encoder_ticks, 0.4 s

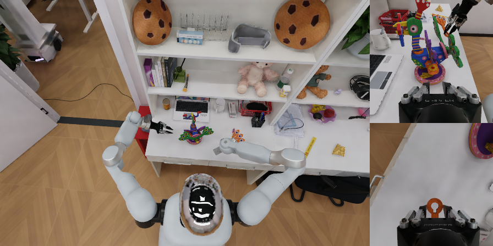R joints 18 41 -83 108 -17 -41 -53, 504 -236 88, 44 -12 -89, 81 47 34, 36. L joints 0 -48 56 -45 -50 -12 75, 585 153 141, -1 -83 -55, -100 1 1, 28. Camera -86 42 1442, 49 1 -87, 0 -100 -1
2254,2517,1102,3279,1853,1576,1450,36,2043,1498,2681,1532,1475,1916,2902,28

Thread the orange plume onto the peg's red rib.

2122,2536,1191,3361,1530,1575,1306,0,2043,1498,2681,1532,1475,1916,2902,28
